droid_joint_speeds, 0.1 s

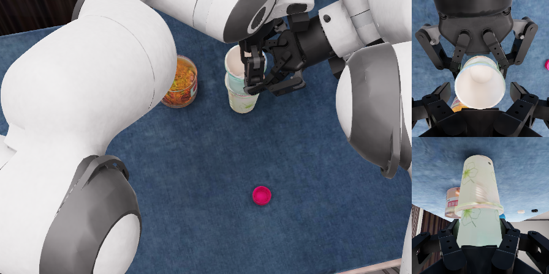R joints -3 32 -12 -113 66 102 -10, 563 -192 108, 0 87 -50, -100 1 1, 58. L joints -25 38 -16 -85 11 121 5, 563 -186 151, -1 0 -100, -100 6 1, 85. Camera 22 -1 1038, 42 -9 -90, -21 -98 0

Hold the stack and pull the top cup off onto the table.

[0.00, 0.00, 0.00, 0.00, 0.00, 0.00, 0.00, 0.31, 0.00, 0.00, -0.01, 0.00, 0.00, 0.00, 0.00, 0.00]
